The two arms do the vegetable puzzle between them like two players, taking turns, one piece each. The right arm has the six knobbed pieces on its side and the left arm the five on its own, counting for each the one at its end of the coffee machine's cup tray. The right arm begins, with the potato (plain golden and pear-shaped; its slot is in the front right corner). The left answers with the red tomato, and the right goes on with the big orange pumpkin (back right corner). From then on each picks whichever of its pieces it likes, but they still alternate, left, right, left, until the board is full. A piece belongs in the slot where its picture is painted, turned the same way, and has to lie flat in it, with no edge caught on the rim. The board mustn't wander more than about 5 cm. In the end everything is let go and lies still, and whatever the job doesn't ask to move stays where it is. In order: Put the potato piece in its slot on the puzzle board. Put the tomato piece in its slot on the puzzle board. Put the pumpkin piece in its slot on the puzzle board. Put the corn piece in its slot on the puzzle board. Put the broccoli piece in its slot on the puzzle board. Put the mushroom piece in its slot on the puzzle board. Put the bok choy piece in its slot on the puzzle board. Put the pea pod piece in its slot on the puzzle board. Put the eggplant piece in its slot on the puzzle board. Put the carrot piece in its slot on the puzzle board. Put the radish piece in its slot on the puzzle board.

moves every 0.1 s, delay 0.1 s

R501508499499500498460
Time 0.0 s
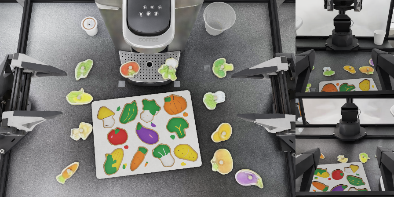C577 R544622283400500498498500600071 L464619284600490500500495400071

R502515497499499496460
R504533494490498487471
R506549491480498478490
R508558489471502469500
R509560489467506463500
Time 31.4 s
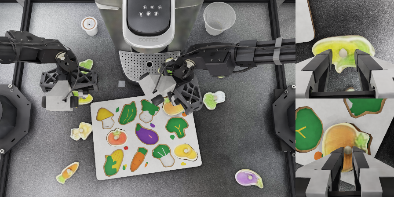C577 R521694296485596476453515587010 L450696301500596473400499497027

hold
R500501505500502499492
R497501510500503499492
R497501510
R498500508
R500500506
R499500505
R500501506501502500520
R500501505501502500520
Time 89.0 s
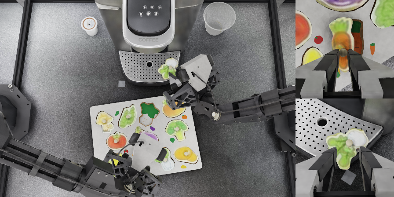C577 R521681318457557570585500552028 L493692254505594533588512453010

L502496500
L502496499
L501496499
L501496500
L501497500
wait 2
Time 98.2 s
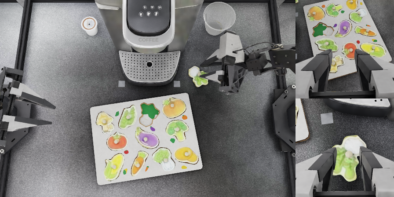C577 R542689319434574517528503596028 L453640277587548489489498401028

R500491503486551487500
R499491504484552488500
R499491503484552488500
R499491502484551488500
R498491501484551488500
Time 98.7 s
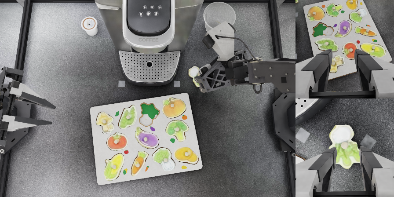C577 R544687320471589535586508550028 L453640277587548489489498401028

R495493500486544489500
R493496500488536490500
R491503501494521494500
R489508504498509498500
R492504505
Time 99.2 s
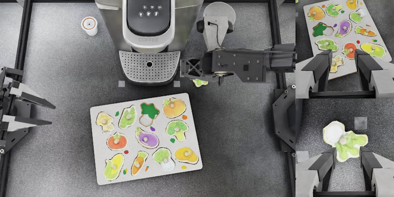C577 R543688319503597526600498498028 L453640277587548489489498401028

R494499505
R495495506
R494494505
R495494505
R495494505
R497495505
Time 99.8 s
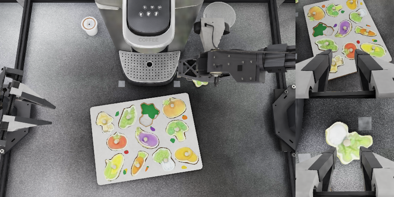C577 R542689319503597525600498496028 L453640277587548489489498401028

R499497503
R499497502
R499498501
R499498501
hold
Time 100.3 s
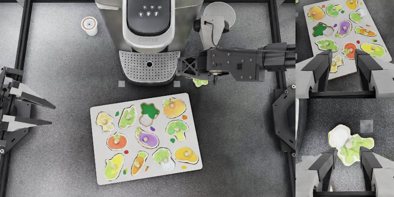C577 R541689320502596526600499496028 L453640277587548489489498401028

hold
R499506500
R499513500
R501518499
R505520498
R507518497
R508515497
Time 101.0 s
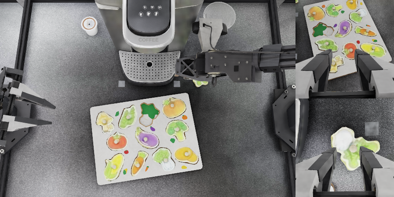C577 R540693321501596527600500495028 L453640277587548489489498401028

R507511497
R507509497
R506507497
R505507497
R505506498
R505506497
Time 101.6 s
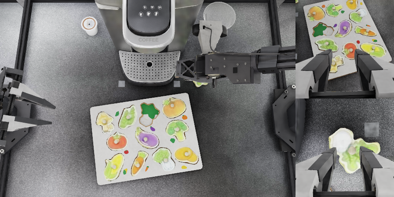C577 R541695320501596527600500496028 L453640277587548489489498401028

R505505498
R503503498
R501501499
hold
hold
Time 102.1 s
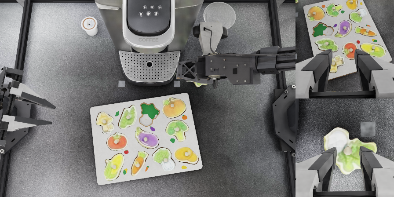C577 R542696320502596526600499496028 L453640277587548489489498401028

R500500500500500500472
R500500500500500500472
R500500500500500500484
R500500500500500500491
R499500500500500500491
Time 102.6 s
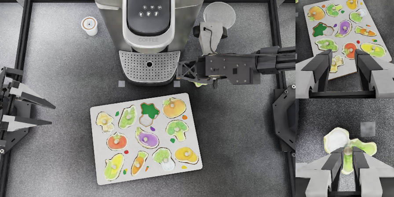C577 R542696320502596526600499496010 L453640277587548489489498401028

R500500500500500500491
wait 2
R500493500
R500486500500499500491
R503469492499487500491
R506456484499475501491
R514465465498462500491
R523482449497454499491
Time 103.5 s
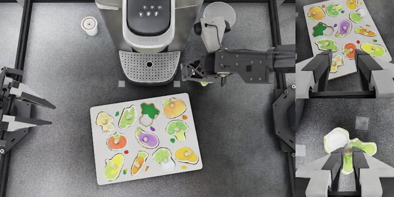C577 R545686317499597525599497516010 L453640277587548489489498401028

R506494446497449498491
R487498452498449497491
R466500467499449497491
R452499478499449497491
R442498487499450498491
